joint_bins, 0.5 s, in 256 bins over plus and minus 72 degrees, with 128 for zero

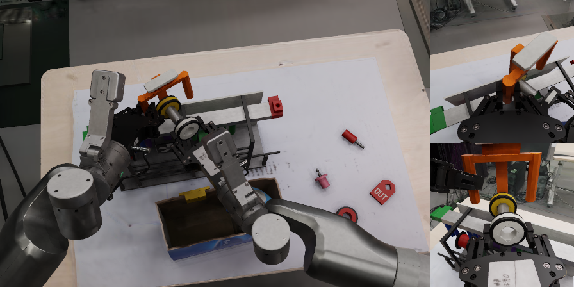R joints 39 41 -69 -116 58 12 -42, 498 -9 250, 88 43 -21, 44 -90 0, 48. L joints -41 32 41 -114 -93 46 55, 532 63 296, 78 -34 -53, -32 -94 14, 14. Camera 175 -16 1030, 35 -5 -93, -13 -99 0

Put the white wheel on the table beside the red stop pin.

132 160 149 127 155 153 159 12 128 128 128 128 128 128 128 0
